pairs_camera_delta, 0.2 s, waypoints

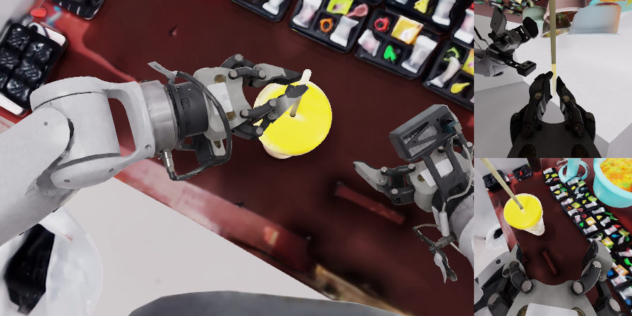R 204 -28 859, -45 -60 66, 84 -53 10, 120. L 66 -83 744, 94 -23 27, -27 -95 14, 6. Camera 1062, 0 -16 -99

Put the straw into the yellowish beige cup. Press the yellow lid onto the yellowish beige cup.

R: position x=+0 y=+0 z=+0 rotation rx=+0.0 ry=+0.0 rz=-0.1 grip=+1 | L: position x=+1 y=+9 z=+53 rotation rx=-0.8 ry=-0.3 rz=-0.1 grip=-6
